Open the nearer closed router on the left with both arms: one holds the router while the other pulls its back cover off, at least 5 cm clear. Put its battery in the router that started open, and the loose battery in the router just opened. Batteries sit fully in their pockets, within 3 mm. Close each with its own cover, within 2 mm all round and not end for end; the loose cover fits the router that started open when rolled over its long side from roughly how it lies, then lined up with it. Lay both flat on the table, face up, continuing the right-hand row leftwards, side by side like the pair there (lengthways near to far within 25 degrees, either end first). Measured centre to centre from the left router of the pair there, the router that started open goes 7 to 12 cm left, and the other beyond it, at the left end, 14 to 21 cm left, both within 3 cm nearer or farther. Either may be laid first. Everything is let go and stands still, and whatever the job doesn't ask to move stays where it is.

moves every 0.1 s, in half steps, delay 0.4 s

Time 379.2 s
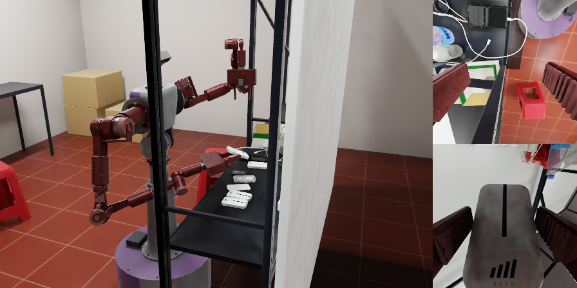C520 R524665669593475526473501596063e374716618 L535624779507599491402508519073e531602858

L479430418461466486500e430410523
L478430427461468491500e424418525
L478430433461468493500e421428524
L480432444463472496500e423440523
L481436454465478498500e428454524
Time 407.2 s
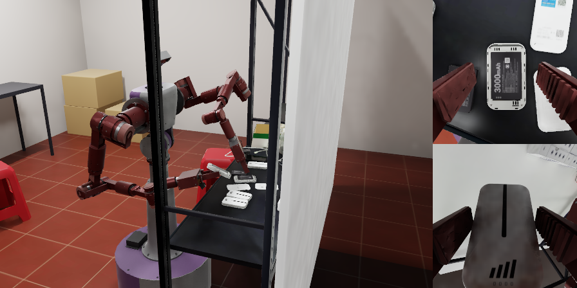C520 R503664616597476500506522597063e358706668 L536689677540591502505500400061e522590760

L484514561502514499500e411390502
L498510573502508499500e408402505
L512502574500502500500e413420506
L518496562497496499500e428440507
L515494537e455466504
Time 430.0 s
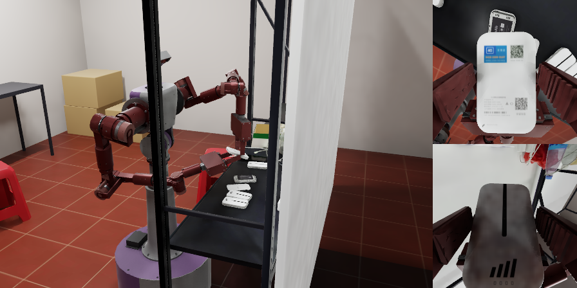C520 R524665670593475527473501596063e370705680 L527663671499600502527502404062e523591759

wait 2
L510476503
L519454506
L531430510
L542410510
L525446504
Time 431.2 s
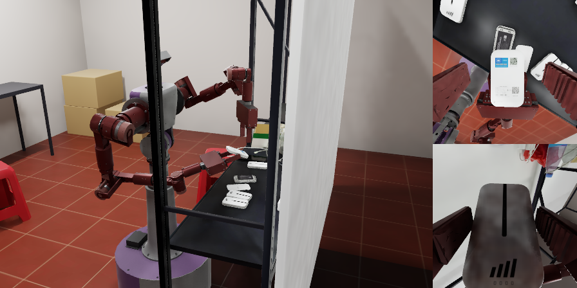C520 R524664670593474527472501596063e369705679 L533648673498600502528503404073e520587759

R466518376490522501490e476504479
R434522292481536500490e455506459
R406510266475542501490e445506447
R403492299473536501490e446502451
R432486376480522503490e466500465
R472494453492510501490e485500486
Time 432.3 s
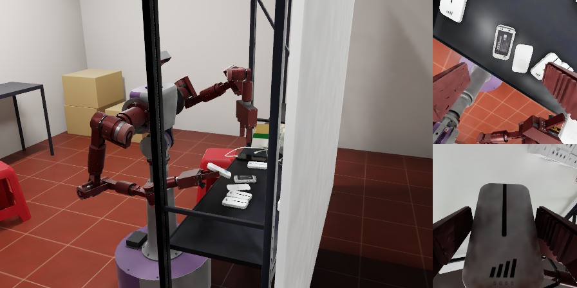C520 R502664616597476500506522597063e358706668 L533648673498600502528503404073e520588758

L521696435503510478500e494596443
L504784409504524469500e480640420
L479730429502526476500e473616435
L479602471499512492500e487552475
L494518496
hold
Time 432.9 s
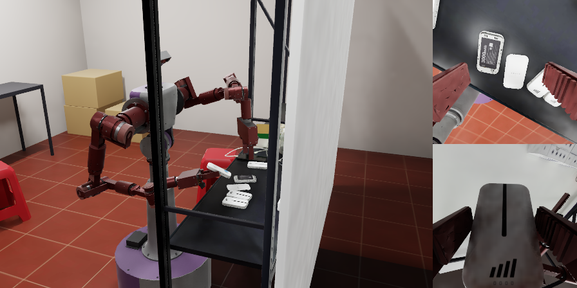C520 R502664616597476500506522597063e358706668 L536683661513599503521500402073e519598752

hold
hold
L500512500e499508496
L500534500e499518496
L500538500e498520494
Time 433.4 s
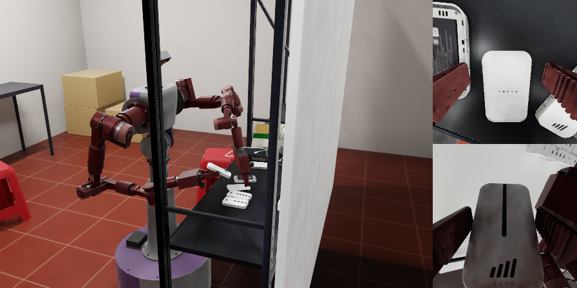C520 R502664616597476500506522597063e358706668 L533697657517599503515500401073e516611745

L500520500e499512496
L500504500
hold
hold
hold
L500502500e497502499
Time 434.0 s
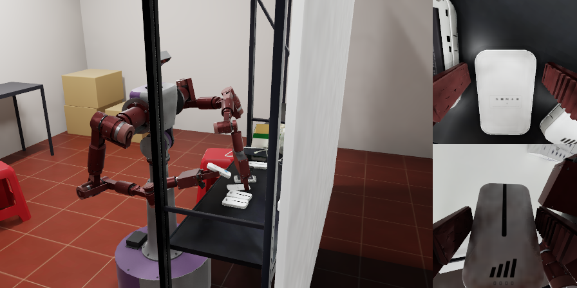C520 R502664616597476500506522597063e358706668 L533702657517599502515500401073e517613745

L500506500e497504497
L500508500e497506497
L500504500e497504497
hold
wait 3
L500500500500500500494
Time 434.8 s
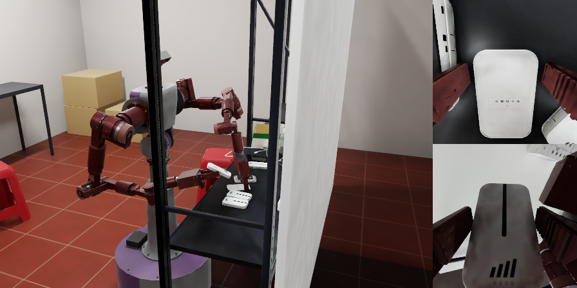C520 R502664616597476500506522597063e358706668 L533703657517599502515500401073e516614745

L500500500500500500494
L500500500500500500489
L500500500502500499489
L500500500500500500489
L497500499500500500494
L500500500500500500494
L500494500500500500494
L500488500500500500504
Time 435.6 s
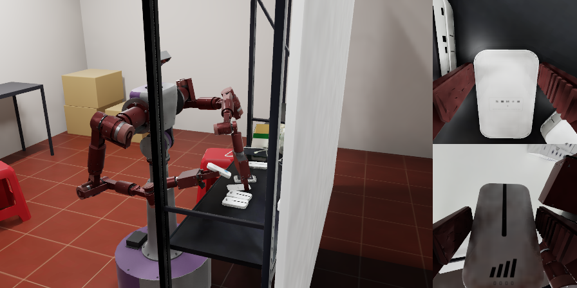C520 R502664616597476500506522597063e358706668 L533703657517598502515500401062e516614745

L500476500
L500466500
L499466498
L499470498
L500482500
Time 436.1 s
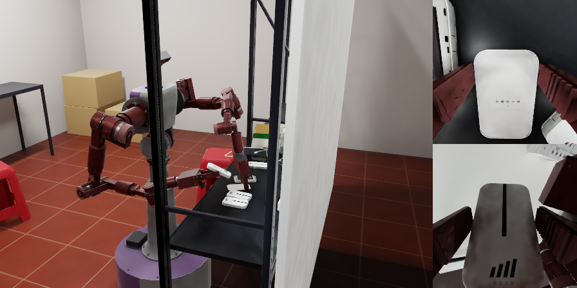C520 R502664616597476500506522597063e358706668 L534701657517598502515500401062e516613745

L502494499
hold
hold
hold
hold
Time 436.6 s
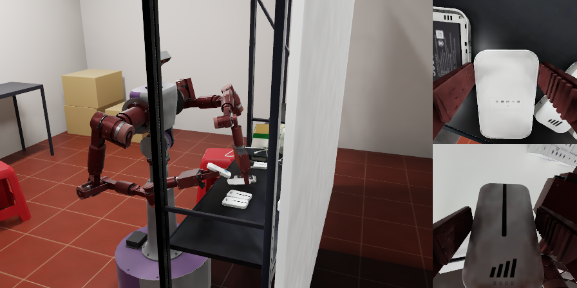C520 R502664616597476500506522597063e358706668 L534695657517598502515500401062e517609746

L501488504503504501500e503500501
L506456511503514501500e514494514
L514416521501524502500e528486530
L527380535501532504500e537484544
L538356546499536503500e540484552
L546346558498536501500e542484557
L553350570497534499500e539486556
L551368571497528499500e533488552
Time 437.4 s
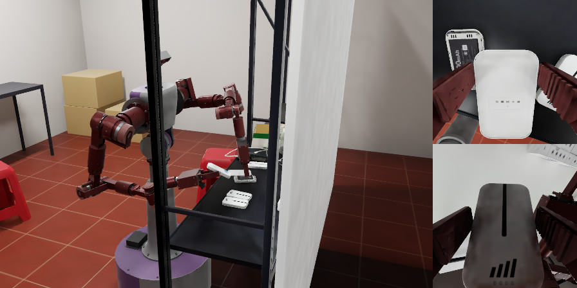C520 R502664616597476500506522597063e358706668 L537674663515599501493502400062e522607753

L541398562497520499500e525492540
L525440540497510499500e516496526
L507478514e507500513
L501496504
hold
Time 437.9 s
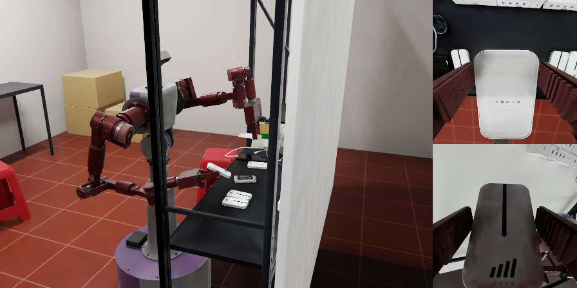C520 R502664616597476500506522597063e358706668 L549641679516599495468501405062e530604763

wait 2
R504496505498498501490e505504496
R516490520487494500490e519510493
R529482539476490498490e540516494
R542474553465488498490e559520494
R551472565457486498490e578522491
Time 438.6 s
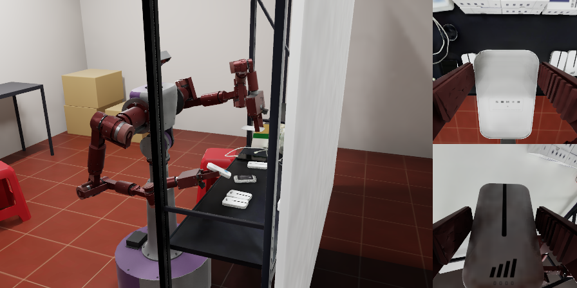C520 R502664616597476500505522597063e360707668 L550638681516599494467500406062e531604766

R555474572451484499490e591522489
R560476574445482501490e605520486
R561484570442482504490e614514485
R560490561440484504490e619506483
R557496552441484506490e618498485
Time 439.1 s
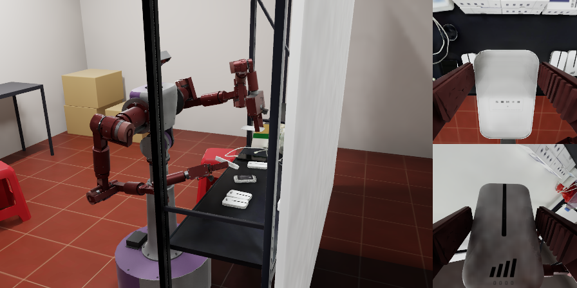C520 R514659631596479520494555584063e375711666 L550638681516599494467500406062e531604766

R551498541444486509490e618490485
R546498528448490510490e610482486
R540498516453492511490e603476486
R530500506460492512490e591472489
R522496501465494510490e580472491
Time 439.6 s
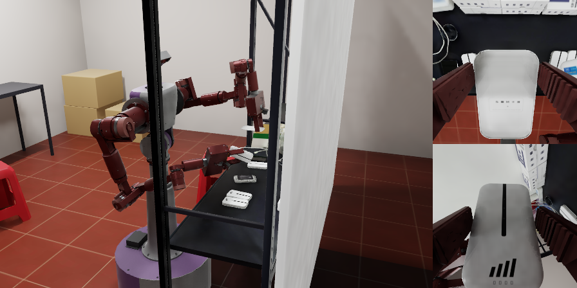C520 R529658648591504542478589540063e404712662 L550638681516599494467500406062e531604766

R516494498474496509490e562474495
R509494497481498507490e545480495
R505496496489500504490e525488498
Re510496499
hold
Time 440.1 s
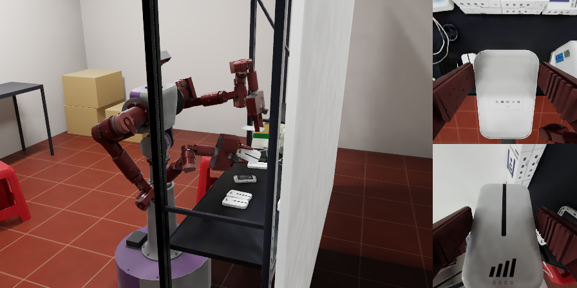C520 R536658650586529542467594504063e426706659 L550638681516599494467500406062e531604766

hold
hold
hold
R503504503498500501490e501500502
R515518512491498503490e505498502
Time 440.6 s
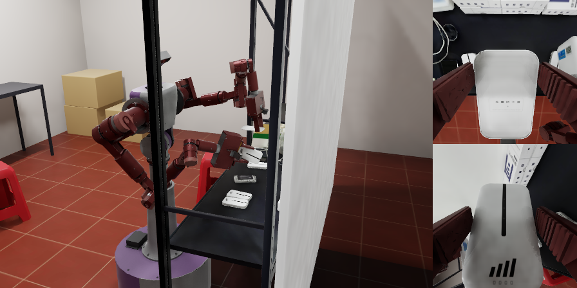C520 R537658649586532540465594499063e432704659 L550638681516599494467500406062e531604766

R531534523479496507490e509496501
R544550533468496511490e514492503
R550562538458496513490e515492505
R552572539450494514490e517490505
R552574539441492515490e519490506
R548574534434490513490e521488505
R542564523430488512490e520488503
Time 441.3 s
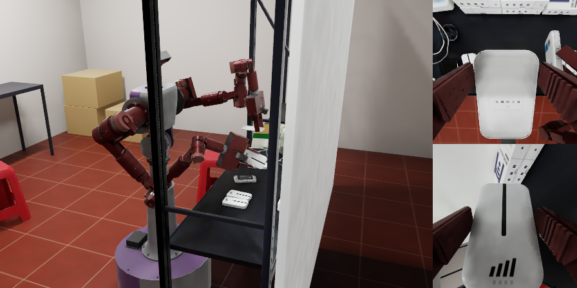C520 R546669655581548534458588477063e434703659 L550638681516599494467500406062e531604766

R536556513426490512490e522488503
R533538503427490509490e518488504
R528524496432490507490e518488502
R523512494438492505490e515492501
R519504493448494504490e513492500
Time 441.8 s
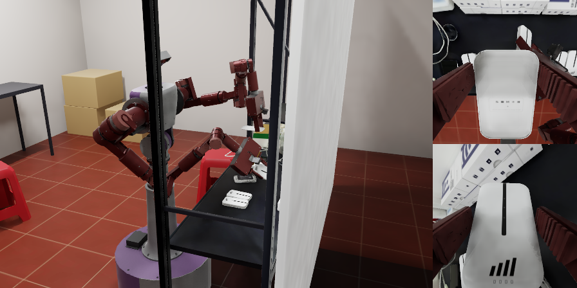C520 R558688662572569502454550427063e439700661 L550638681516599494467500406062e531604766

R514498493461496503490e509494501
R509496495477498502490e506496500
R502498499492498501490e500500500
hold
hold
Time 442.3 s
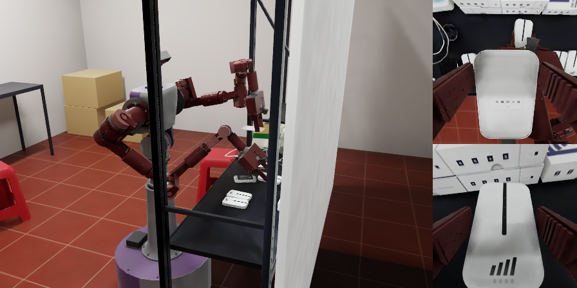C520 R564691660569566470459501409063e443698661 L550638681516599494467500406062e531604766

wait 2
R502520499e489510498
R501560497499500498490e469526490
R497568499e464530487
R496536499e481514494
R497510499
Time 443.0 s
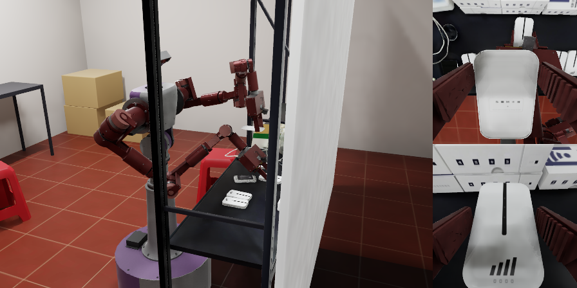C520 R565691660570565469460499408063e443698661 L550638681516599494467500406062e531604766

hold
hold
hold
R500500500500498500514
R500500500500498500506
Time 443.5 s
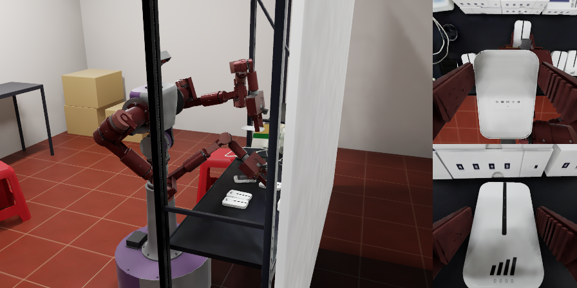C520 R565699659570564468460499409063e439701659 L550638681516599494467500406062e531604766

hold
R500500500500500500495
hold
hold
hold
R486482507
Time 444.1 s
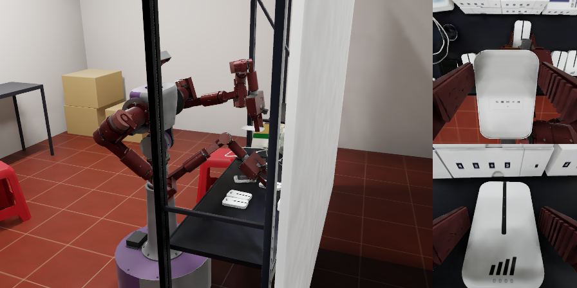C520 R564700659570564469460499408069e439701659 L550638681516599494467500406062e531604766

R471464513
R454444521500500500505e515498478
R444432527500500500505e525494468
R469456513
R494488502
hold
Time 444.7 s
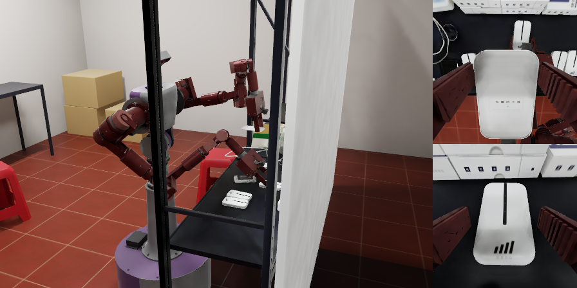C520 R558694662569565469460499408072e439701660 L550638681516599494467500406062e531604766

hold
R484500508e490506501
R443500525497496499500e467520508
R400502542498494501500e441532515
R376500551501492502500e430534519
R381500547503492501500e431530516
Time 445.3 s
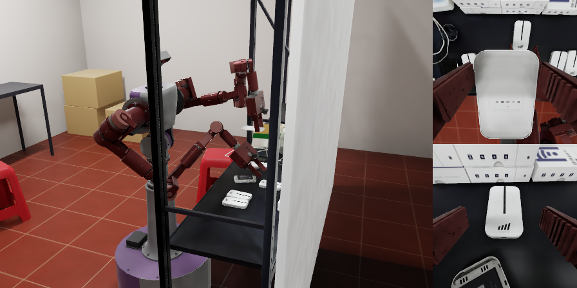C520 R551687666571564469461499408073e437702658 L550638681516599494467500406062e531604766

R421500528e455520510
R470502511e482508504
R494502502
hold
hold
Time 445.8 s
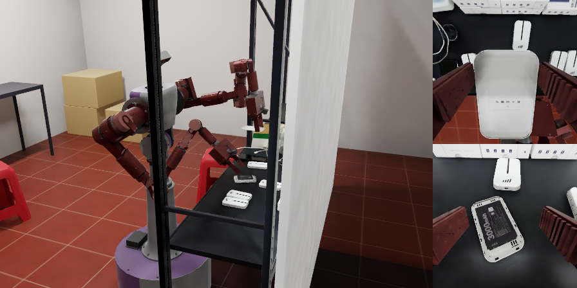C520 R526687676572565473466499406073e427708660 L550638681516599494467500406062e531604766

hold
L510560480e502534493
L518696438500498500500e501608474
L503792420e490660465
L482746443e484634474
L484610480e490560491
L495522498
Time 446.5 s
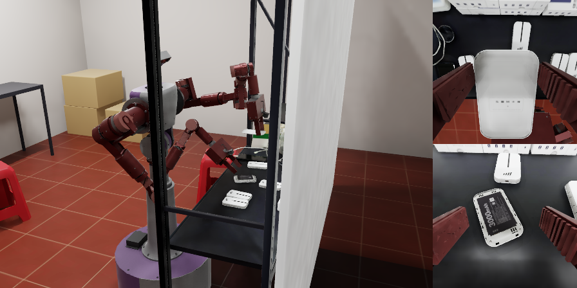C520 R525688676571565473466499406073e425708661 L553656675517598494468500405062e531611764

hold
hold
hold
R527500492e516494496
R578498474500498500500e544482486
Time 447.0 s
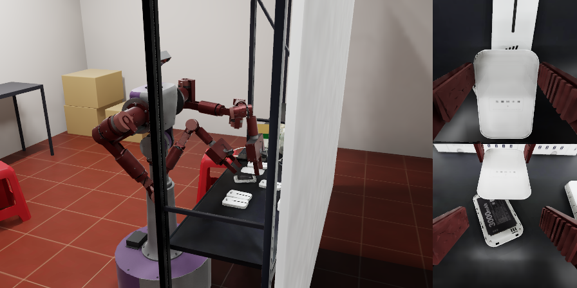C520 R525688676571565473466499406073e427708660 L550688668516599495467500406062e529631760

R585496470e548480487
R541496483e525488493
R508500497
hold
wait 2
R500500500500498500494
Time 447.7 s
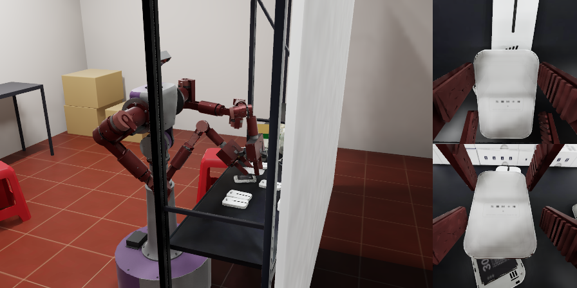C520 R538687671572564473466499406073e432706658 L550688668516599495467500406062e529631760

R500500500500498500494
R500500500500500500489
R500500500500500500489
R500500500500500500489
R500500500500500500489
R500500500500500500489
R500500500500500500504
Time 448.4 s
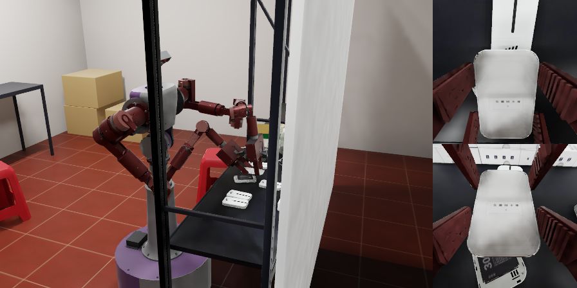C520 R538687671572565474467499406062e432706658 L550688667516599495468500405062e529631760

hold
hold
hold
hold
hold
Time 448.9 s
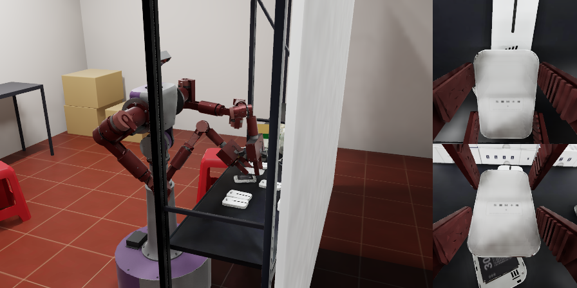C520 R538687671572565474467499406062e432706658 L550688667516599495468500405062e529631760

L500500500500502500514
L500500500500502500511
hold
hold
hold
hold
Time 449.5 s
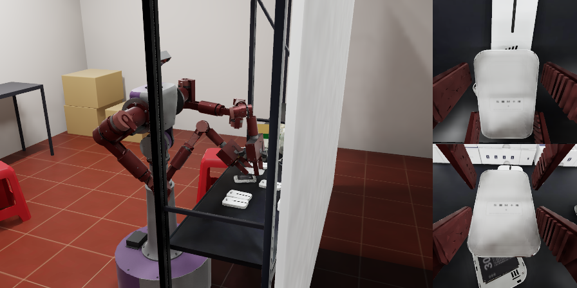C520 R538687672572565474467499406062e432706658 L550688667516599495466500406074e529630760

L501474502
L499450504
L499422509
L498402513
L499392515e503424508
L498392513e498420507
L500392513
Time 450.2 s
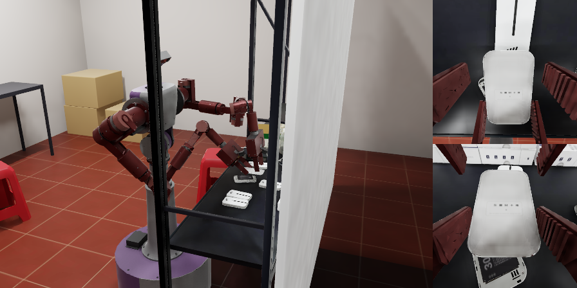C520 R538687672572565474467499406062e432706658 L550678669516599495467501406073e530625760

L498394513
L498438507
L500484500
hold
hold
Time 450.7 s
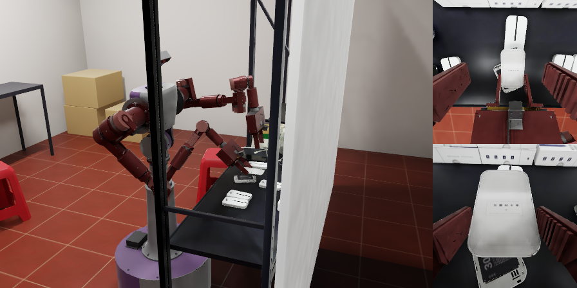C520 R538687672572565474467499406062e432706658 L550650673516599495467501406073e529609761

hold
R499498503507500502500e503498503
R498494507525498504500e505492513
R495484510546498505500e506488523
R492470513563498505500e506484530
R489452510573496503500e510480533
R484438504575496501500e510478535
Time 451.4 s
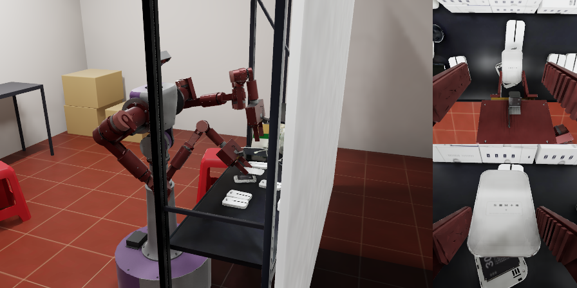C520 R538687672571567480468506406062e433705660 L550647673516598494467500406073e528605761

R481430494571496496500e507478531
R481430488563496492500e505482526
R481444483549498493500e505486520
R489466487526500495500e501492510
R496488495510500499500e501498504
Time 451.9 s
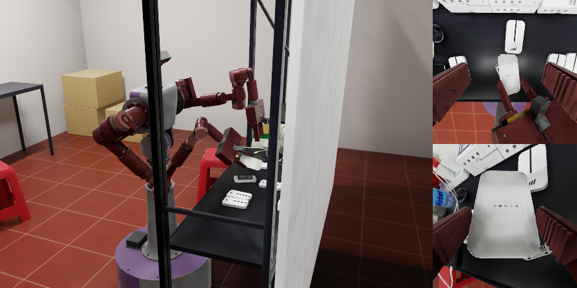C520 R535673674570566528471562427062e435700667 L550647673516598494467500406073e528605761

hold
hold
hold
hold
R501500504502500499500e496504499
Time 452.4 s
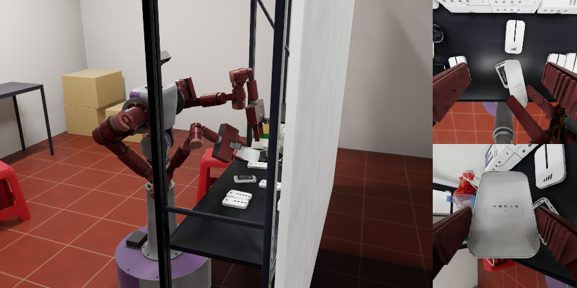C520 R532665672572555543474578444062e435698670 L550647673516598494467500406073e528605761

R503500514510502499500e482510502
R503498527522504496500e467516508
R503496539534504494500e448522510
R500492549547506494500e434528513
R496486548558508496500e423528515
R489480546568508501500e413524518
R483476536576508505500e407520520
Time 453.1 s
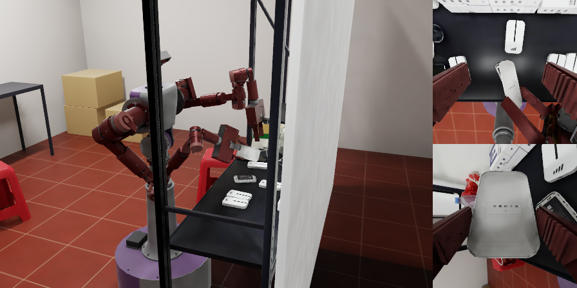C520 R533664677575545549475587459062e428701672 L550647673516598494467500406073e528605761

R478472521584510508500e399516521
R475474502589512513500e395508522
R472478482592512514500e394502523
R473488465589512517500e399494521
R476500449586512520500e407490520
